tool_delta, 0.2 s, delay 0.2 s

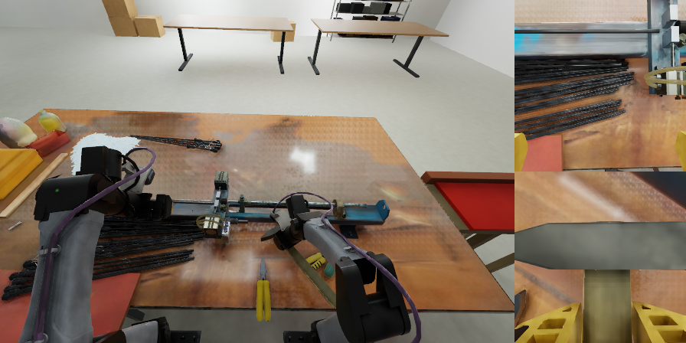R 114 730 354, -24 94 24, 83 7 55, 28. L -288 480 322, 2 87 49, 100 -2 -2, 93. Camera 799, 2 72 70, 100 -3 0

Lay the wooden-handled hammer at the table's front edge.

R513512481476508544472 L500500500
